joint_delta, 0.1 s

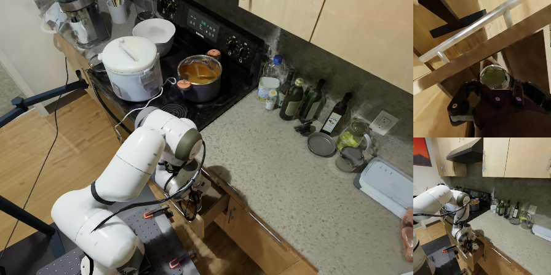R joints 21 65 2 -127 9 195 31, 385 154 224, 3 2 -100, 32 95 3, 73. Camera 131 -335 1528, 32 48 -82, 83 -56 0

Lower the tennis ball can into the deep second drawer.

R508518493524503493499460
